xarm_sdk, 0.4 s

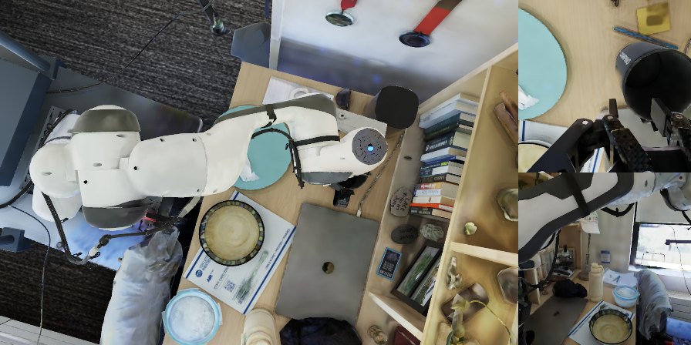R 626 218 238, 0 0 -100, 100 -1 0, 40. Camera 468 56 1367, -3 7 -100, 95 30 -1
arm.set_servo_cartesian([626.3, 218.3, 238.3, -179.8, 0.2, 89.3])
arm.set_gripper_position(387)

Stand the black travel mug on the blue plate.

arm.set_servo_cartesian([624.6, 219.4, 213.1, -180.0, 0.0, 89.3])
arm.set_gripper_position(382)
